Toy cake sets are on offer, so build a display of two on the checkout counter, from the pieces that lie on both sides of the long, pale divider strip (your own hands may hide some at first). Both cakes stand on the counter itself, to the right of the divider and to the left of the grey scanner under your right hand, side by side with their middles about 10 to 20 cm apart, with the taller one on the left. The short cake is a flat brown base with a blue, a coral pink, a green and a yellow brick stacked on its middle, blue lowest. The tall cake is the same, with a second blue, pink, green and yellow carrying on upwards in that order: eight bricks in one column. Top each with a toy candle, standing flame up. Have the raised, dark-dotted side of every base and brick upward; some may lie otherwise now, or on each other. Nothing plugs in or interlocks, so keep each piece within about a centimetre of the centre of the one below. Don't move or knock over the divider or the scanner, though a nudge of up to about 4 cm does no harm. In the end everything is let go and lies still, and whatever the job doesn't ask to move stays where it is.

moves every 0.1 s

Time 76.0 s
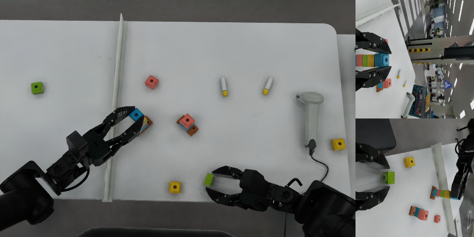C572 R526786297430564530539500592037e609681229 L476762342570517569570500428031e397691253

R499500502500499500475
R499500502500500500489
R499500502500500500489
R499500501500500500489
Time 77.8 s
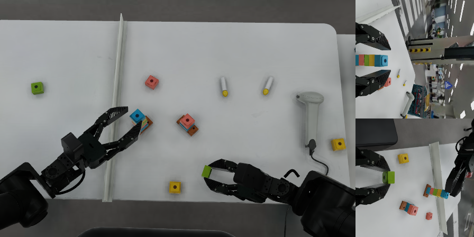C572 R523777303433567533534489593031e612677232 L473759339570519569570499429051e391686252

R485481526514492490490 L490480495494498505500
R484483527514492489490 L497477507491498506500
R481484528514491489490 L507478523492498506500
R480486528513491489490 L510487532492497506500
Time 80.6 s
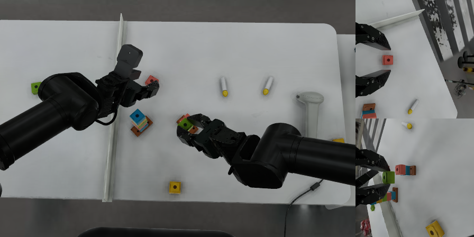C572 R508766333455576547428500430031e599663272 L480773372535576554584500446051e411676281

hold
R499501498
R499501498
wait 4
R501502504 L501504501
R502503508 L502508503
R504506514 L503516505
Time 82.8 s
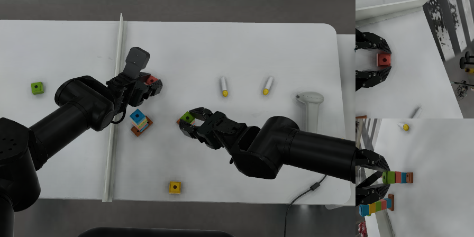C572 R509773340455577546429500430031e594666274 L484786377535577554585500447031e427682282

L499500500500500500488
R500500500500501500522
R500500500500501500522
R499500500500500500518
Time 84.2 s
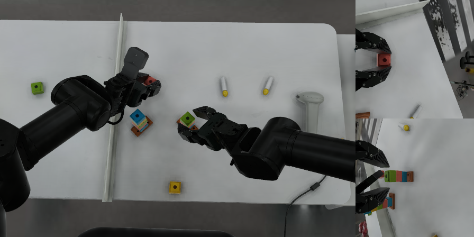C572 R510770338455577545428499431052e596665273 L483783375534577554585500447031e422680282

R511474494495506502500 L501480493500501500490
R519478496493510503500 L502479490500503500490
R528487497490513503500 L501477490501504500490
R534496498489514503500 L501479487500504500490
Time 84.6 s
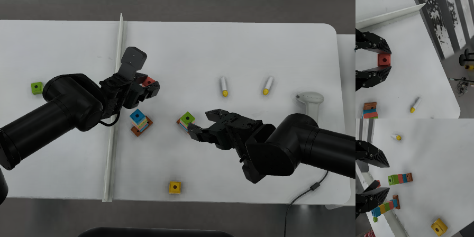C572 R519764335459581542418487444052e603660269 L482775370536577552582500443031e413677281

R535499500489515503500 L501480486500504499490
R536502499489515503500 L501480486501504499490e480495492
R537503499489516502500 L500481485500504500490
R538504498489516502500 L502482484500504500490
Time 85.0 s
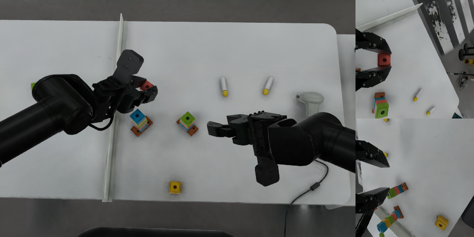C572 R532765334463585537409475468052e608657264 L482768364539577550579500438031e404674278

R537503498490516502500e511500486 L502481484500504500490
R538504498490517501500e510501486 L501482484500504500490
R536504498489517502500 L501482484501504500490
R536503498490516501500 L501484485501504499490
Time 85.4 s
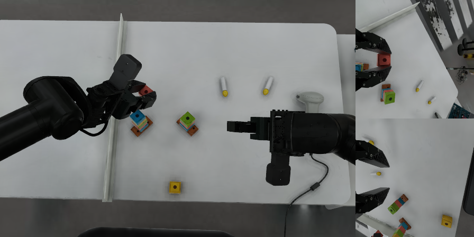C572 R547766332468590531405468495052e612657260 L482761357542577548575500434031e398670276

R538503499491517500500 L501485485500504499490
R537503497491517501500 L500489488
R538503497491517501500 L501492492500502500490
R538503498491517500500 L500494494
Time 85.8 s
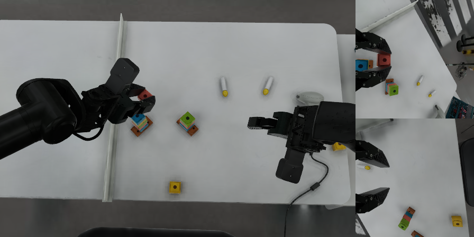C572 R561767330474593526408468523052e615655256 L482757353544577546573500431031e394668274

R537502498491518499500 L500494494
R537502497492518499500 L500495494500501500490
R538502498492518499500 L501494495
R538502498492518499500 L500494495500502500490
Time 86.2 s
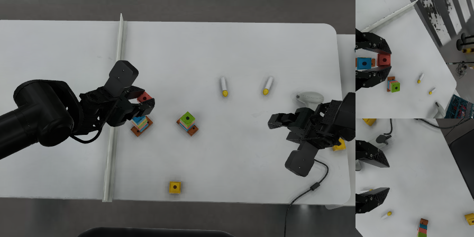C572 R575768329480596519418473550052e616654254 L482755350545577545571499430031e392667273

R537501499493518499500 L500495495
R538501498493518498500 L499495496
R538501497493518498500e504502492 L500496496500501500490
R537501498494519498500e503503492 L500496496
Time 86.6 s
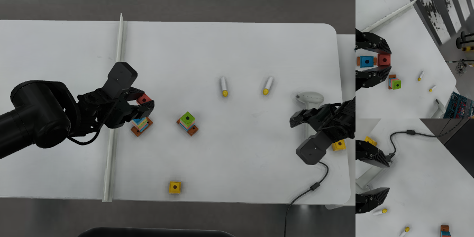C572 R590768327486598514434480573052e617654252 L481753348546577545570499429031e391666273

R537502497494519498500 L500496497
R537502496494518498500 L500497497500501500490
R537503497495519497500 L500497498
R537505497495519496500 L500498499e499503497
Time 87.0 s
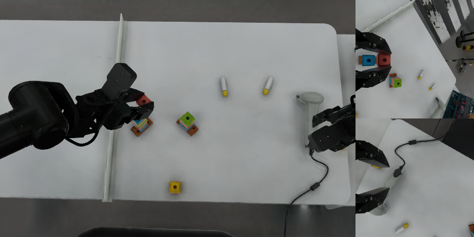C572 R604769325492599508456489589052e618654251 L481752347546577544570499428031e390666272

R534506497495517497500 Le500504497
R521504499497511498500
R517504499498509498500
R516505499497510498500
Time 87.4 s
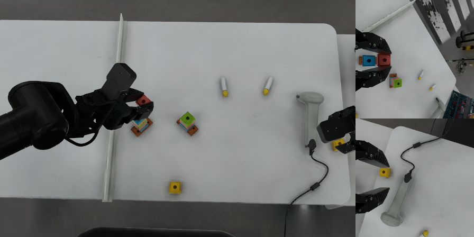C572 R614771324496600504473495596052e617655251 L481752347546577544570499428031e390666271

R518506498497510498500
R513505499498507499500
R509503499499504499500
R507502500500504499500
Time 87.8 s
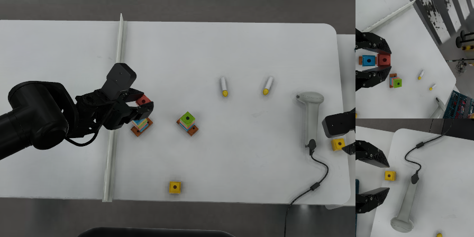C572 R619772324498600502482498598052e616657252 L481752347546577544570499428031e390666271

R506503499499504499500
R507504499499504499500
R507504500499504499500
R507504499499504499500
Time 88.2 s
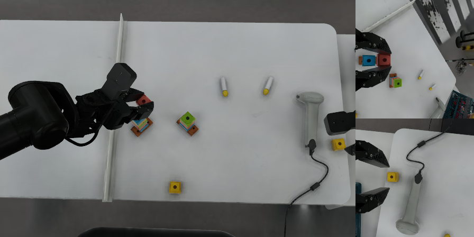C572 R621774324499600501488499599052e615657253 L481752347546577544570499428031e390666271

R507503499499504499500
R504502499
hold
hold
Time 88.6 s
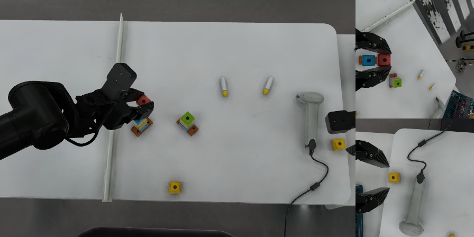C572 R623774323500600500490500600052e615658254 L481752347546577544570499428031e390666271

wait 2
R500505500 L497501496
R499509500 L494503493
R497517500500498500500 L490507491
R497522499 L489510489
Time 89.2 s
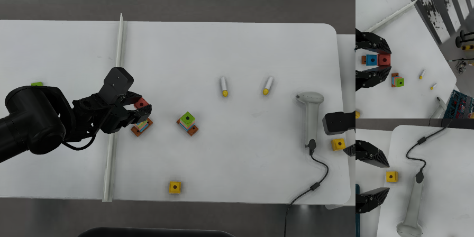C572 R622779324500600500490500599052e613661256 L479753344547576544569499428031e388667269

R498522498 L490511489
R500520498500499500500 L491511491
R501516499 L494510494
R502514498 L495510496
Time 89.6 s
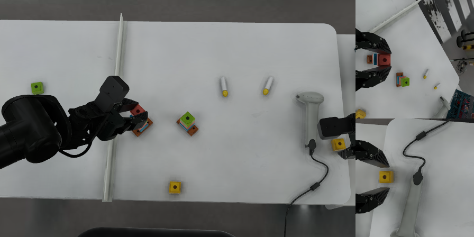C572 R621786323499600500489500599052e609665258 L477757341547577544569499428031e386667267

R501510499 L496508498
R500507499 L496507499
R500504500500499499467 L497504500
R501502500500499499467 L498502500
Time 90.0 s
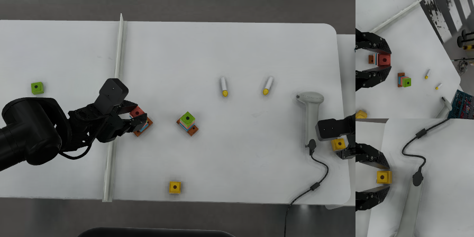C572 R621789323500600500488500599038e607667260 L476759341547577544569499428031e386668266

R500500500500500500475 L498501501
R500500500500500500489 L498501501
R500500500500500500489
R501500500501500500489
L499500500501500501521
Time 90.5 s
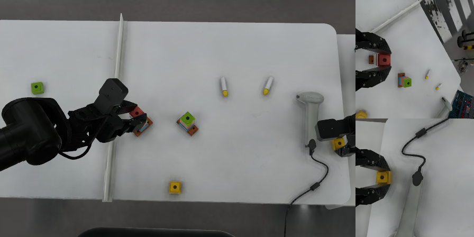C572 R621789323500600500488500599031e607667259 L476759341546577544570500428032e386668266

L500500500501500500521
L501500500500500500518
L499501499500500500508
hold
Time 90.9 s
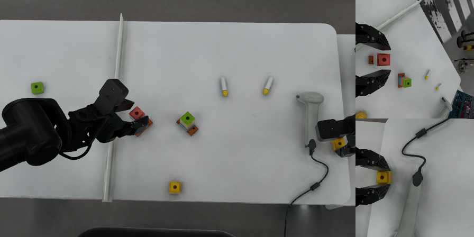C572 R621789323500600500488500599031e607667259 L476759341546576545570500428051e386668266

hold
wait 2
R500494500
R499488500
R498479501500499500490 L499494498
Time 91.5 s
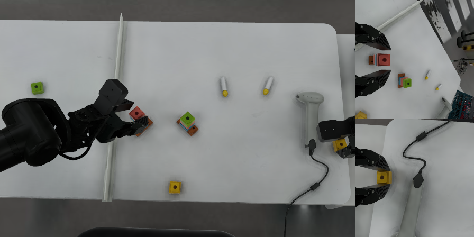C572 R622786322500600500488500599031e610665257 L476759341546576545570500428051e386667266

R495472504500498501490 L497489497
R491467505500496501490 L493481496499498501505
R488465506501494500490 L489474495499496501505
R481468507501494500490 L480483503498493500500
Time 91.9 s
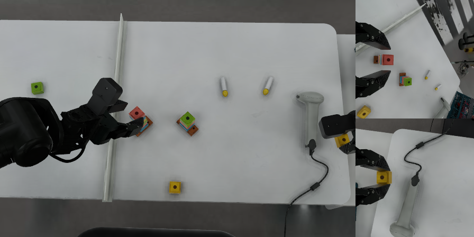C572 R618774323500600499483501598031e615658253 L472752338544578545572499431054e382664264

R477471506501494500490 L470497510497491501500
R470478506501494501490 L464505513497489502500
R468483506501494501490 L465506514497489501500
R465489506500494500490 L465508513496489501500
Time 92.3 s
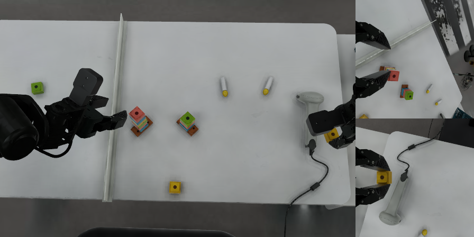C572 R607766324500600500475500597031e617654252 L459754343536581546582497442055e380662262

R465491506500494500490 L465508513497488501500
R462494507501493501490 L465508513497488502500e499505495
R462496506501494501490e494509505 L465509513497489502500e500506496
R462497505500494500490e492511507 L467509513497489501500
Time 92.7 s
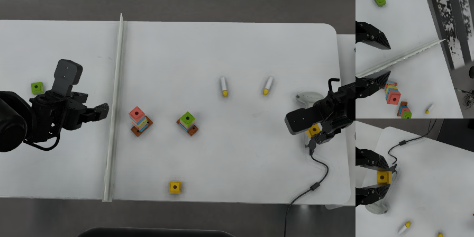C572 R593764327500600500467500594031e615656255 L445758348526584548590497457055e380663261

R461500504500494501490 L467509512497488500500
R462500504500494501490 L467509512498488501500
R464499504500494500490 L466509513499488501500
R463499505500494500490 L468509513498489501500
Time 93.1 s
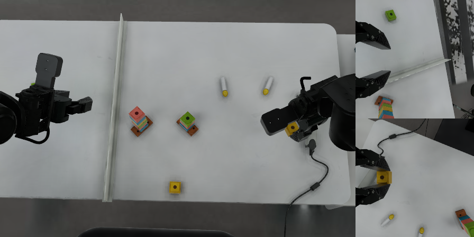C572 R579765329500600500460500592031e611660259 L431762353517586549596497472055e380664260

R462498505500494500490 L467510513498489501500
R463498505500494500490 L468509513499488501500
R463498505500493501490 L466509513499488501500
R464498505500493500490 L468510512499489500500
